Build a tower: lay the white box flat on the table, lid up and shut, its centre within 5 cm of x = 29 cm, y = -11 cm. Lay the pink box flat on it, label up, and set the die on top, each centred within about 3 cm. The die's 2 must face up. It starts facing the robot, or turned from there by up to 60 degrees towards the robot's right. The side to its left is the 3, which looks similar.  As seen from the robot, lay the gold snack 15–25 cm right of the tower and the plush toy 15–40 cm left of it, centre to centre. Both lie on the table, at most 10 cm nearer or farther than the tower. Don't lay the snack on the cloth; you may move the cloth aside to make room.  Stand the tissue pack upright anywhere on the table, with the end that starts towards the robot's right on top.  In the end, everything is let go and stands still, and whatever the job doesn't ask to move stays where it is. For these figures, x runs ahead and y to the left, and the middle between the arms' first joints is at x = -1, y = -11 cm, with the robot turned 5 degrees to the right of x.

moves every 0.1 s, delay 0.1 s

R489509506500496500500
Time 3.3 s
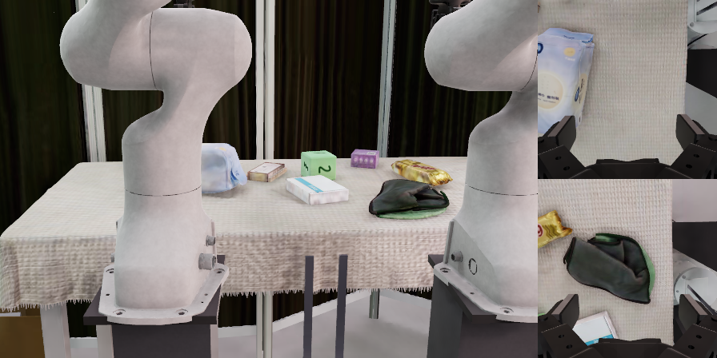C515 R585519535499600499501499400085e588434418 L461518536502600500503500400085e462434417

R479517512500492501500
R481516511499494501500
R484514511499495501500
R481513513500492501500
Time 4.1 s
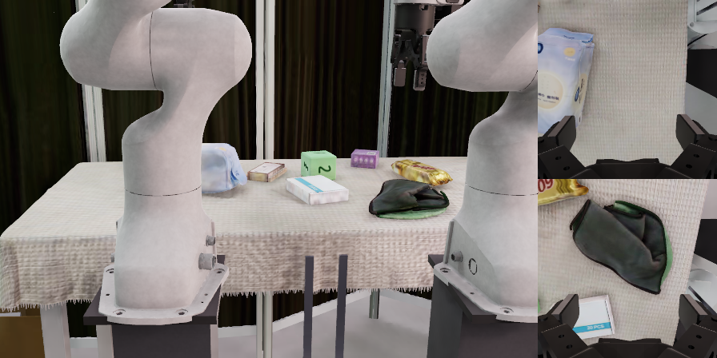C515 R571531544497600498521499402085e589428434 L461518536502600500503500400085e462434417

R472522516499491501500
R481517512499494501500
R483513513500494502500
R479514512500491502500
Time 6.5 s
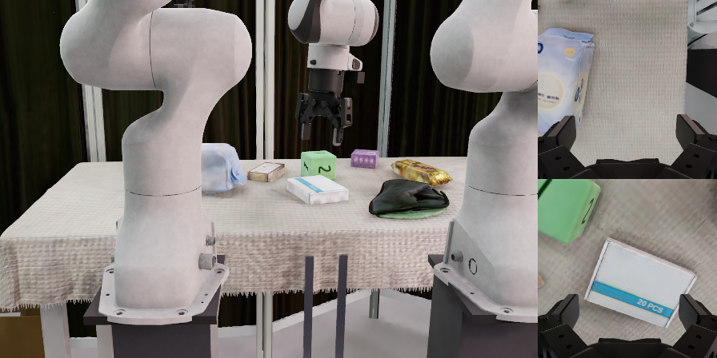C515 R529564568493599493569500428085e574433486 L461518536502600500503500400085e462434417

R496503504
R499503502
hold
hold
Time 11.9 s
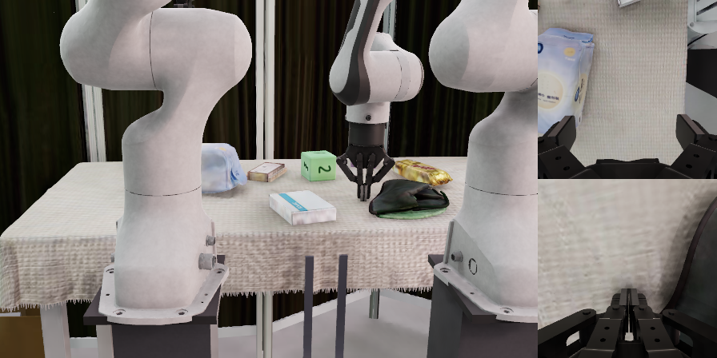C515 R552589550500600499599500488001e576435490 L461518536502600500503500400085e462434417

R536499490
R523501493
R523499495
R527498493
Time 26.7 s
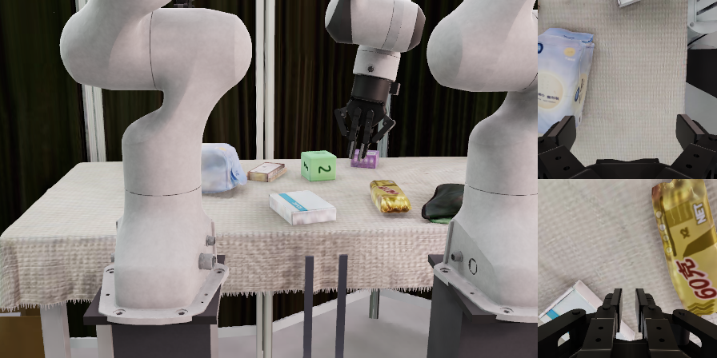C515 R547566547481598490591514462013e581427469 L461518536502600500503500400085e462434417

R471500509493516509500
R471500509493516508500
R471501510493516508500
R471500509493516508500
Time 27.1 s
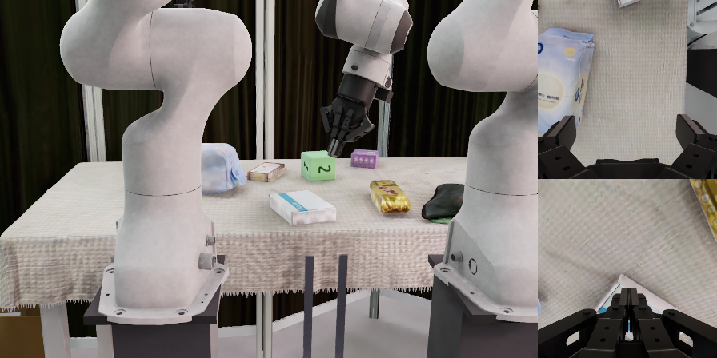C515 R533565551464592487575520437001e579429475 L461518536502600500503500400085e462434417

R471500509493516509499
R471500510493515509499
R475501509495513507499 L492509509500501498460
R481502507496511505499 L484518518500503496460
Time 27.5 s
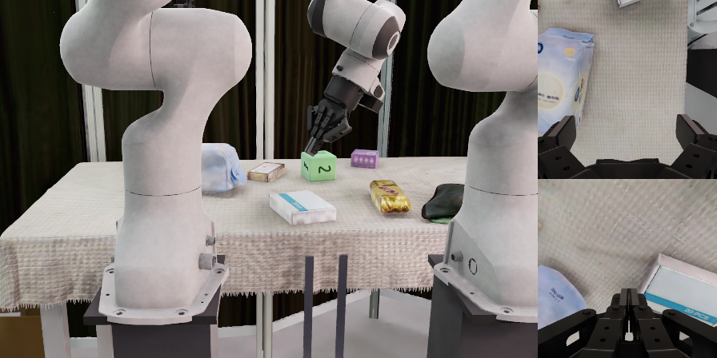C515 R522565555450586488555521419001e577431481 L460518536503600500503500400083e462433418

R483501505496510505499 L479524525499503494461
R487500504497506504499 L487515518499502496470
R488501506497506504499 L488511516500502497479
R486501506496509504499 L486515518500503496489
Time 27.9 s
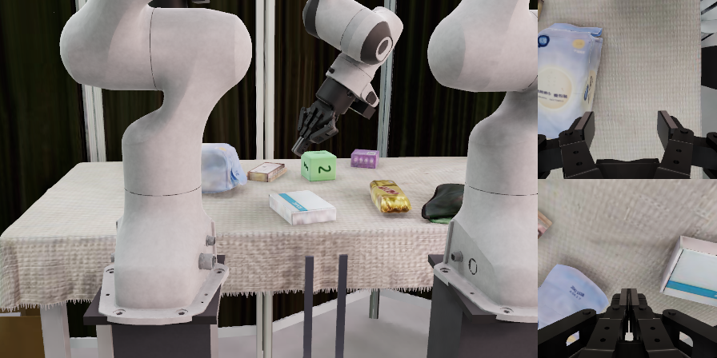C515 R516565557444582491544520413001e576432484 L454526543509600499500499400054e460429429

R482502506496510505499 L480523523500503494500
R487503504497507503499 L486517519500502496500
R488503504497507504499 L489513517500502497500
R488502506497509505499 L486515518500503496500
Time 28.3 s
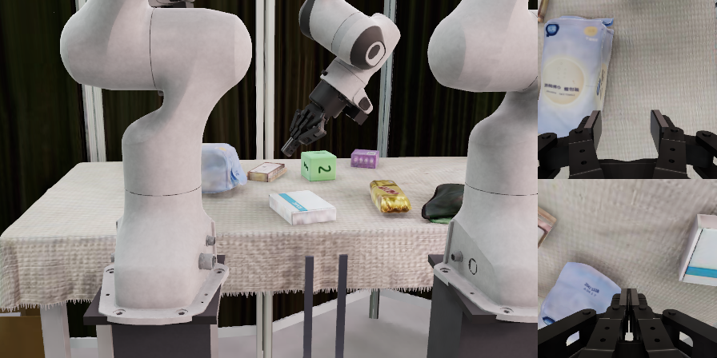C515 R510566559438578494530517406001e575433486 L447533551515599498496499400043e458426443

R484503506497510505499 L479523524499503494500
R489503504497507503499 L486517518499502496500
R489504504497507504499 L489512517500503497500
R489504506496509505499 L487514519501503496500
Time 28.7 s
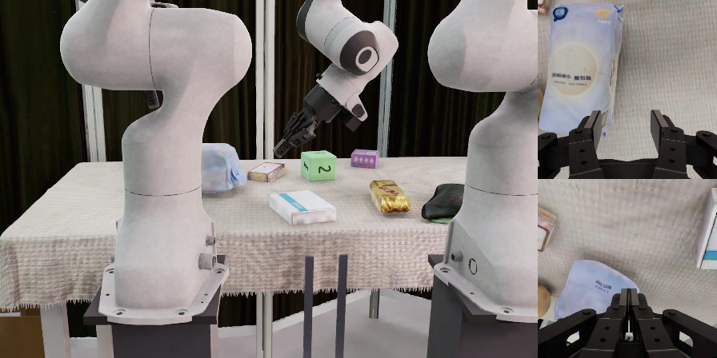C515 R506567560433575498519515403001e574434489 L441540557520598496492498400043e456426456

R486506506496510505499 L479523523500503494500
R490504504498506503499 L485519518499502496500
R491504504498507504499 L488513518500502497500
R491506504496509505499 L486513518500503496500
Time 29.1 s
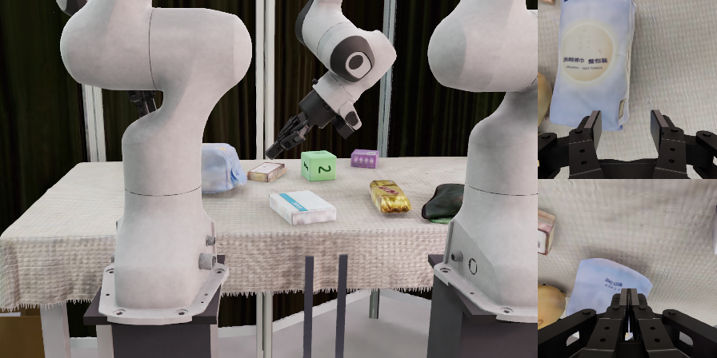C515 R502568562429570503506510401001e573436492 L435548565526597495488498401043e455428470

R490510504496509505499 L480521521499503494500
R491507504498507503499 L485518517499503496500
R494505504499506503499 L490511515500502497500
R496505502498506503499 L492507512500501497500
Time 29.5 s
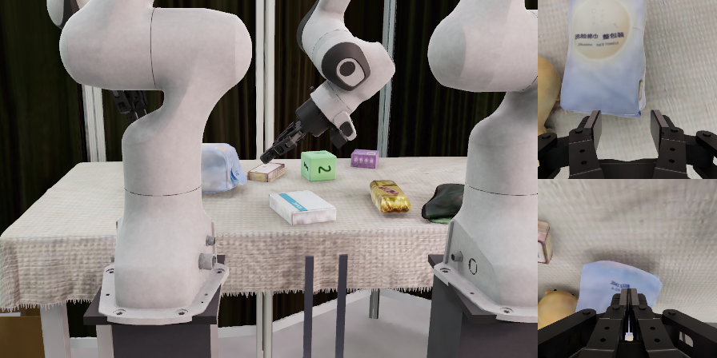C515 R498571563425566509492505400001e572438495 L428555572531595494484499401043e454433485

R497508502498505503499 L489511511500501497500
R497506502499503503499 L491511510500502498500
R497503503499503502499 L496506508
R498503502499503502499 L496503506500501498500
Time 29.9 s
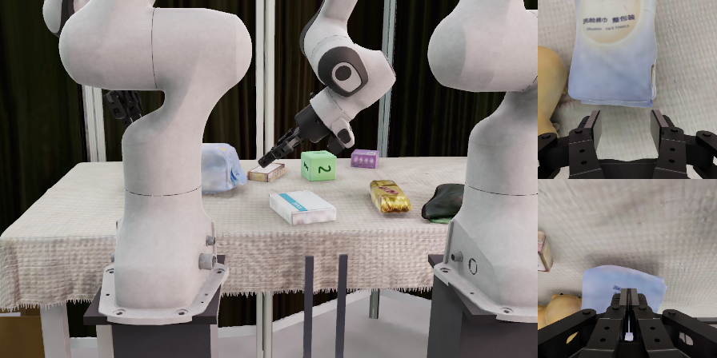C515 R497573563424564513485502401001e571440497 L425558576534594493482500402043e452436491

R498503501 L495505505
R497504501499502501499 L495505505499501498500
R497502502499502502499 L496505506
R497503502499502502499 L497504506
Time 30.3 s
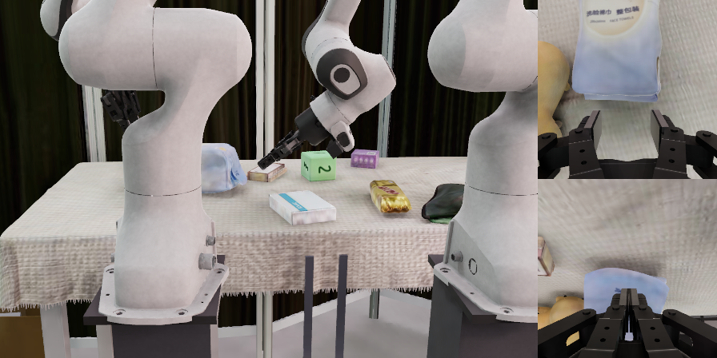C515 R497574564423563515482501402001e571440498 L423560578536593492481499402043e451438494

R498502501 L497504504
R499501502 L499502502
R499500502
hold
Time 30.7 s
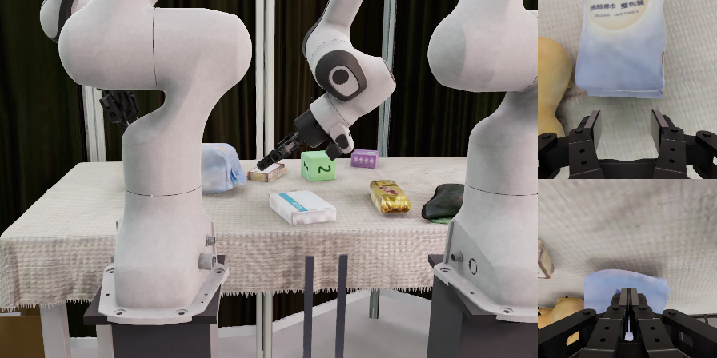C515 R497575564423562515480500402001e571441499 L422561579536593492481499402043e451439496

hold
hold
hold
hold
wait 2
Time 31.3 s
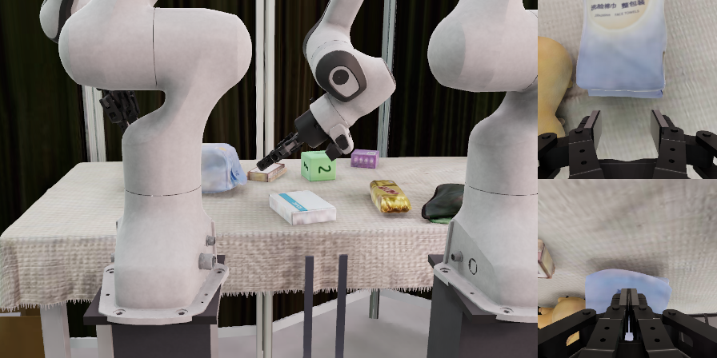C515 R497575564423562515480500402001e571441499 L422561580536593492481499402043e451440496

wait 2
R493503502 L502514498500500499500
R486506504500499500499 L503528497
R480508505 L506533497
R481507504 L508526500
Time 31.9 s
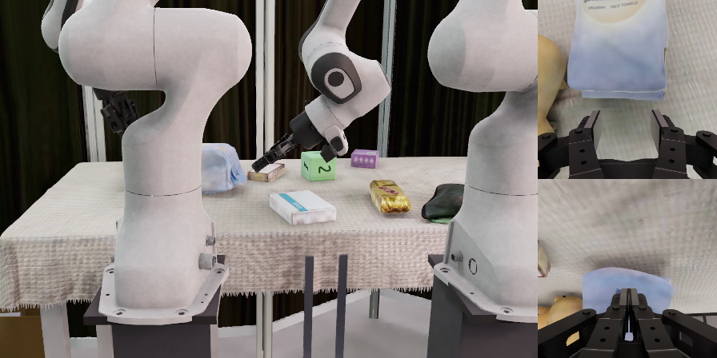C515 R494576565422561515481500402001e570442501 L423566579537592492480499402043e450441498

R482504504 L511509500
R483502504 L510502498
R484501504 L511497497
R486501503 L511495497
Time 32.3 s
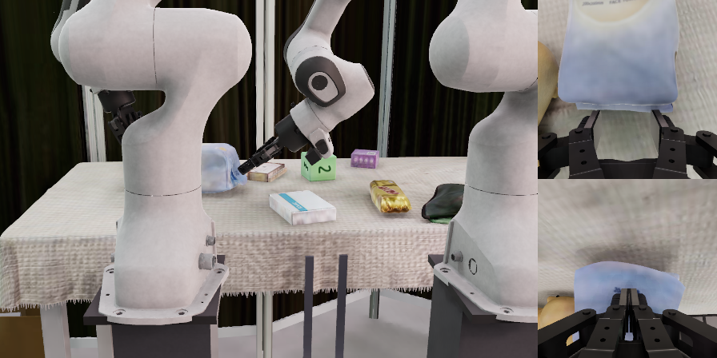C515 R485578567422561514482500402001e567446504 L427573578537592492480499402043e451443501

R490497502 L508496497500499500500
R490494501499500499499 L506498497
R489488498 L504500496
R486483497500499498499 L501501495
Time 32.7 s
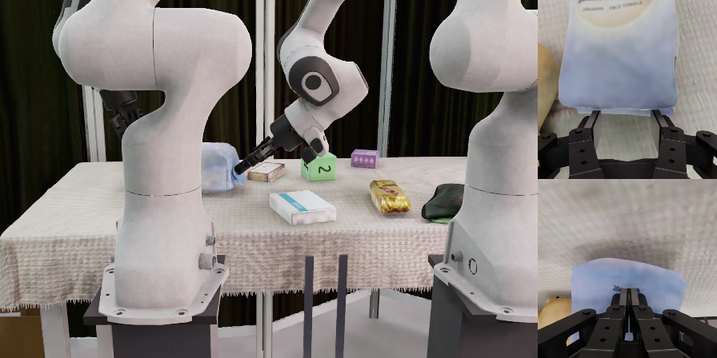C515 R484578567424563515481500402001e566447505 L428572578536593493481500402043e452441499

R483477493500498498499 L498503489500499499500
R480476490499498498499 L498504485
R477474484499498498499 L496504478500498499500
R475474481499497497499 L495503475499497498500
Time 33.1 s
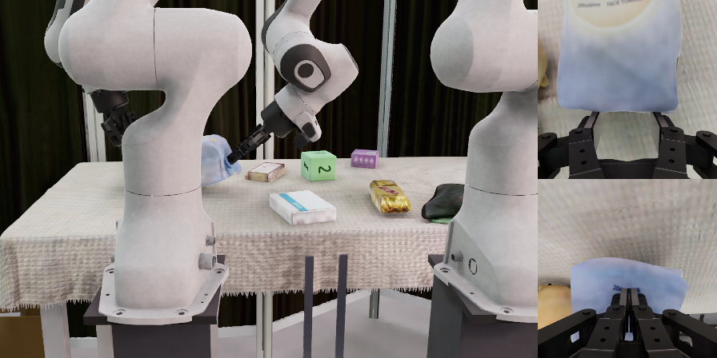C515 R479571565427567513483500401001e565443499 L423574574536593494483500401043e450441498

R471475478499496496499 L494503471499496498500
R470476477499496497499 L494504471500496498500
R476483482499497498499 L501502479
R477484481498497499499 L502503478500498498500
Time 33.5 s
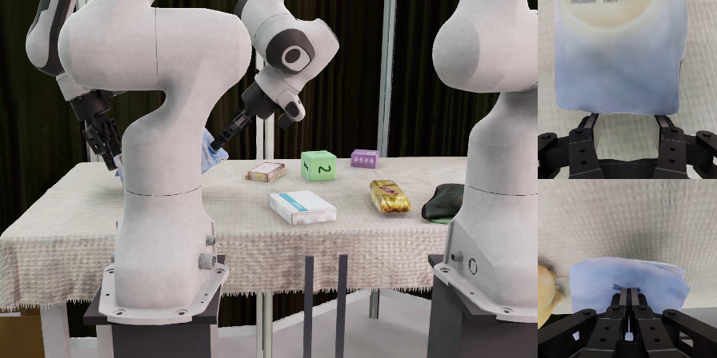C515 R471562557430571509488501401001e563439492 L415576563536593496488500401043e448439495

R474483479498496498499 L499504476499497498500
R474484479499497498499 L500503477499497498500
R474484478499497498499 L500502478500497498500
R474486478499497498499 L500503479500497498500
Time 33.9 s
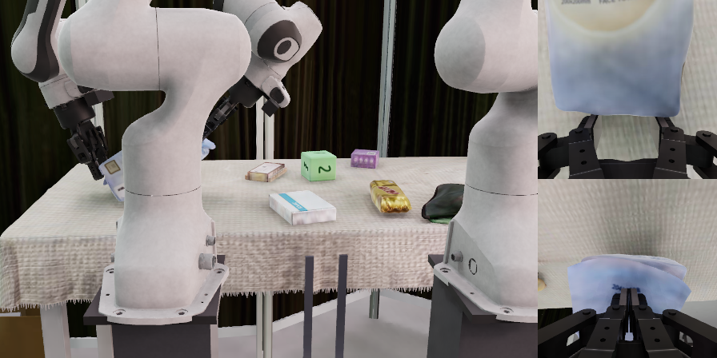C515 R463556550433574506491501400001e562437487 L410578553536593497492499400043e446438492

R477488482498497498499 L502503482
R475486483499498498499 L501503485500498498500
R474487484499498497499 L500503487
R469485487499498496499 L499506488
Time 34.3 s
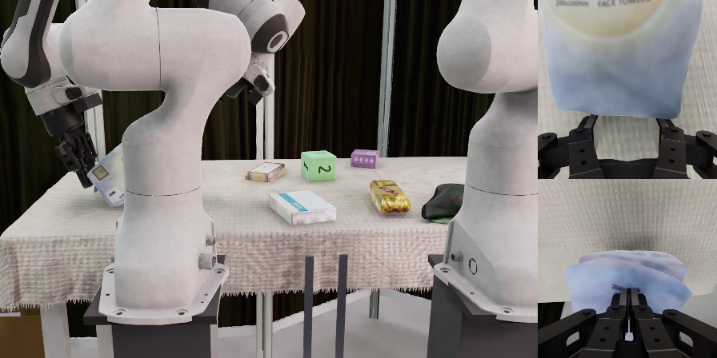C515 R455551544435576503495500400001e560436483 L406581546536593498495499400043e444438491

R468485490499499495499 L500507494
R472488497499500496499 L503508503
R473491499499500496499 L502508504
R472494498499499496499 L500508503
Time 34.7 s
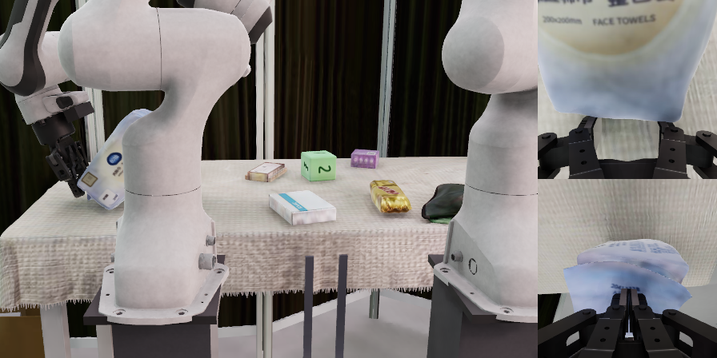C515 R445544542440580503496500400001e557436481 L403585543537593497495499400043e442440493

R473496498499500495499 L499508502
R477498498499500496499 L500506503
R481500498499500496499 L499504502
R488503498 L489501503
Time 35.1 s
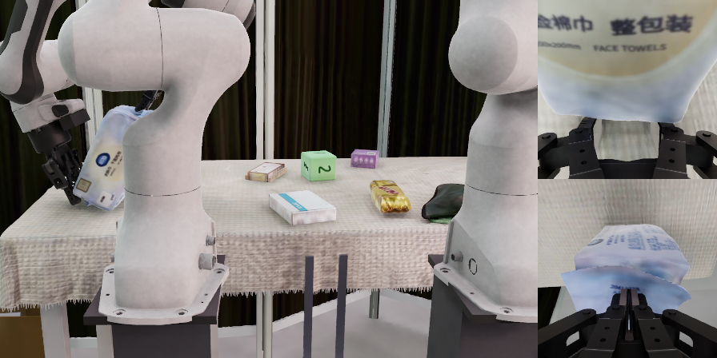C515 R435541542444583502496500400001e553439482 L401589543537593497495499400043e440443497

R491504498 L478498503
R490504498500500498499 L468498502
R488503499500500497499 L467498500
R482503499500500496499 L476490500
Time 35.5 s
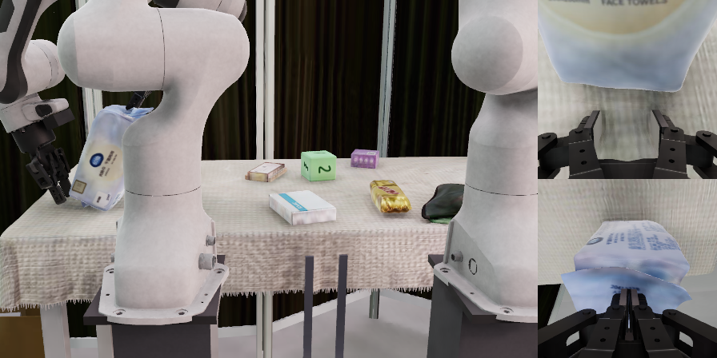C515 R430540542446584502496500400001e550440482 L391589544538592498496500400043e437445498

R479504499499500495499 L484481501
R482504499499500496499 L492470500
R487505500499500496499 L495465498
R494506500 L498473498
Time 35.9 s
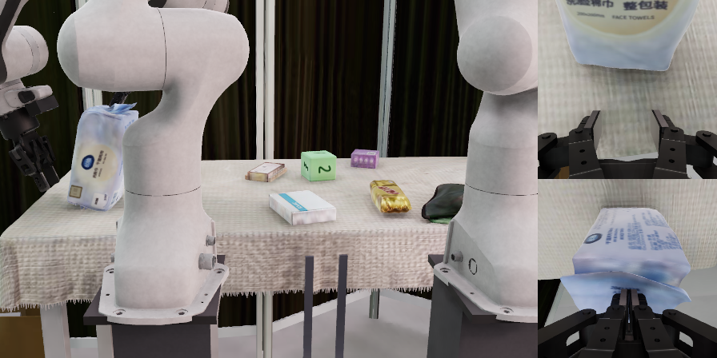C515 R422538542449586501497500400001e545444483 L384580545538592498496500400043e436444496

R498506500 L500474498
R501506499 L501471498
R504502499 L501477499
R504498499 L500490498
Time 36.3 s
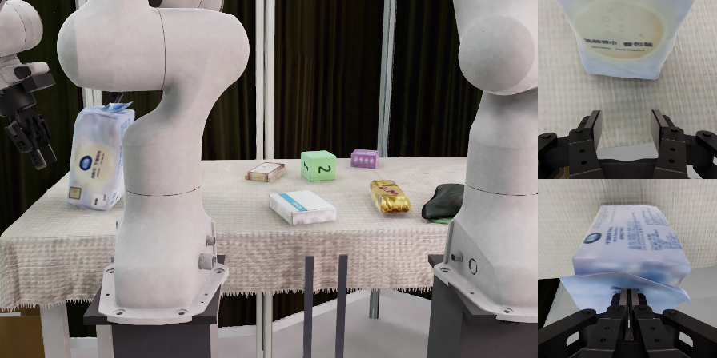C515 R421538543450587501497499400001e544444483 L384568545538592498496500400043e438439490

R507491499 L500506498
R509483499 L500504500
R512481499
R513486498
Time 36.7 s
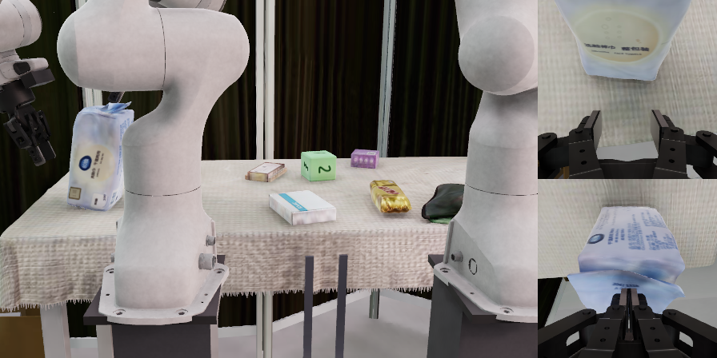C515 R422535543451587501497499400001e545443483 L384568544538592498496499400043e438439489

R512492499
R509493498
R507492498
R506493498
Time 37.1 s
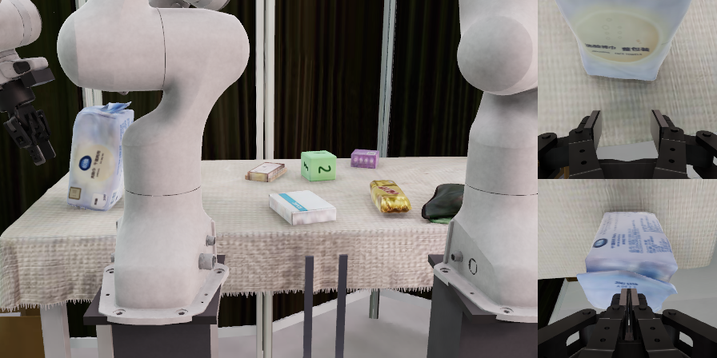C515 R427530543451587501496500400001e550440480 L384568544538592498496499400043e438439489

R506494498
R506494499
R507494498
R504496498
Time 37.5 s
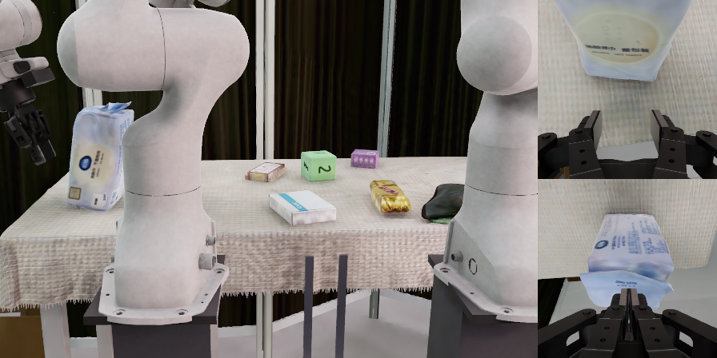C515 R429528543451587501496500400001e551438479 L384568544538592498496499400043e438438489

R502498498
hold
hold
hold
R510506508502495498540
